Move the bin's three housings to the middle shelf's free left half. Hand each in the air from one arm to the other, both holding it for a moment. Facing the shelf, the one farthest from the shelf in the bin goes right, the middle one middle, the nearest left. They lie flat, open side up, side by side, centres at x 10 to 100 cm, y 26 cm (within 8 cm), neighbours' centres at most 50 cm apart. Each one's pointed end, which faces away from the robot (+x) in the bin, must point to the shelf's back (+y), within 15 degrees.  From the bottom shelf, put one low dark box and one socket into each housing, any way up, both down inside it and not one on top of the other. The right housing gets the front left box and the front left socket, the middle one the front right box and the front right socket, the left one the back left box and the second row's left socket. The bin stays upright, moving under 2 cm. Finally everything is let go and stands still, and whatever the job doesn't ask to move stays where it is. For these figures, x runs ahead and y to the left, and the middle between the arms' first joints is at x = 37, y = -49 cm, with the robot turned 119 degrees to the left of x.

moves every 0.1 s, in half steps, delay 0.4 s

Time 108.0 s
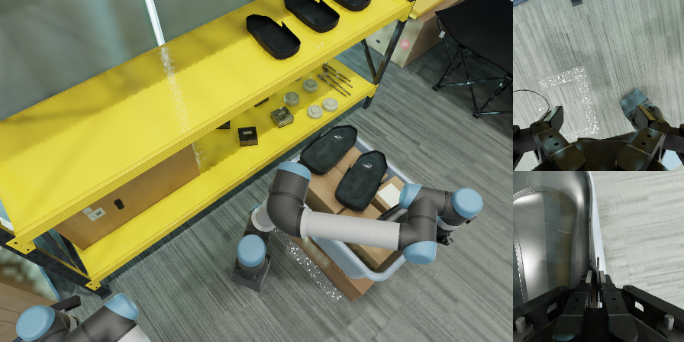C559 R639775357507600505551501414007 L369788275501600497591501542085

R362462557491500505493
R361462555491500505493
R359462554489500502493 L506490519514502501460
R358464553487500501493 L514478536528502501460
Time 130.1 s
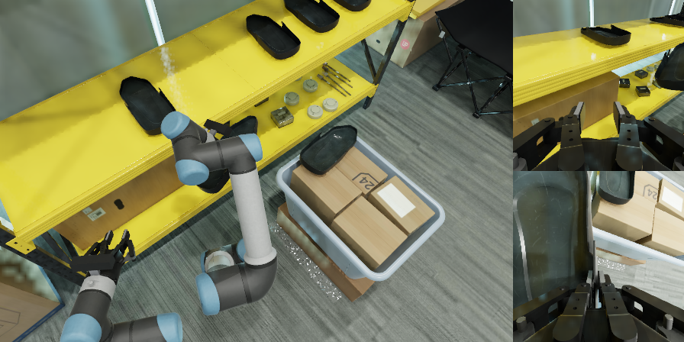C559 R474736397547586520579470447005 L400726335493538592600500508035

R379494419502444526495
R397496427498450518495
R409496434499456514495
R435496454500470508495
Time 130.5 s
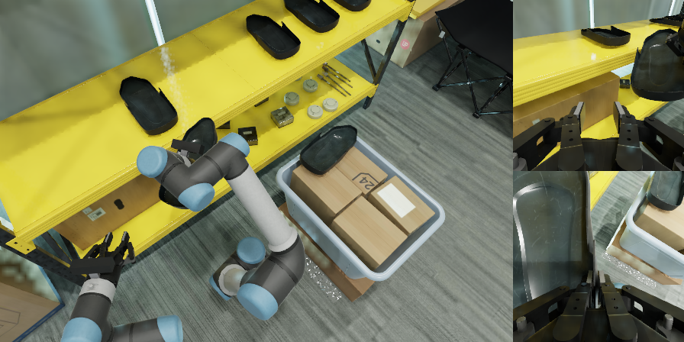C559 R451734384521589541596489474005 L400726335493538592600500508035

R452496463500476508495
R477498484498488504495
R489498494500494503495
hold
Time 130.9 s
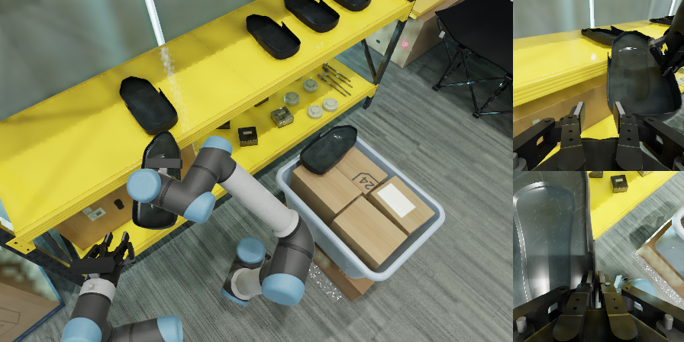C559 R434733372501590544600498502005 L400726335493538592600500508035

hold
hold
L497510517500502494500
L493520534500502492500
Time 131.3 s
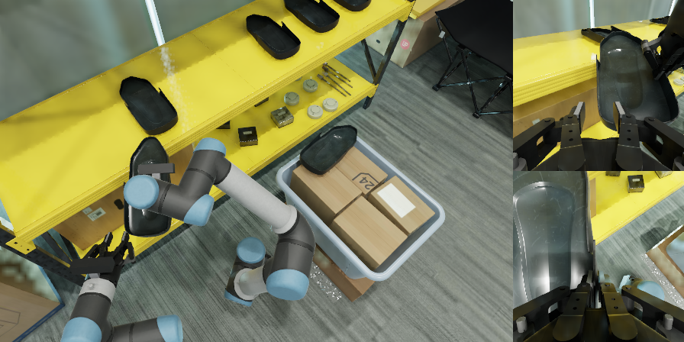C559 R431733370497590543600500507005 L400726335493538592600500508035

L489534553501504486500
L489540559501504486500
L491536558500502489500
L495530551499502493500
L498524545
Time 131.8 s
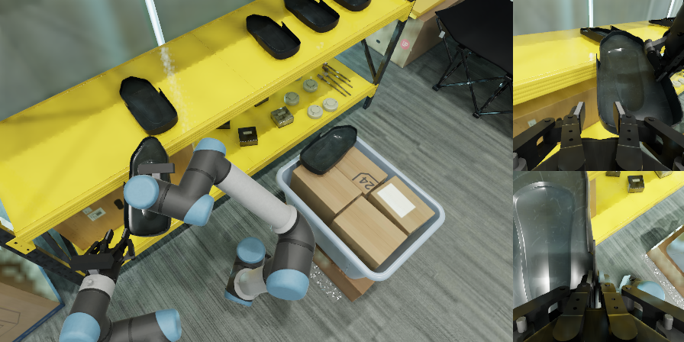C559 R431733370497590543600500507005 L399728338495538592600497507035

L500524544
L501520540
L501518537
L501512521
